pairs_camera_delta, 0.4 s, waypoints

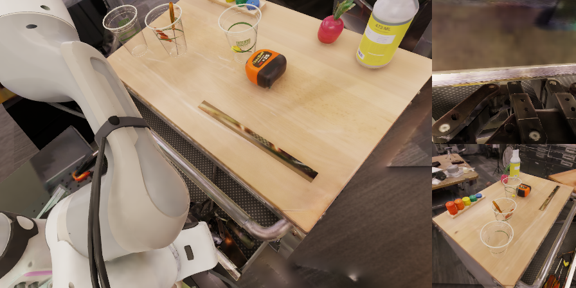R -12 143 554, 38 -12 92, -82 -50 27, 20. Camera 451, -20 -46 -86

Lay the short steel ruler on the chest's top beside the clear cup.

position x=+2 y=-7 z=+2 rotation rx=-1.6 ry=+2.1 rz=-0.7 grip=-20
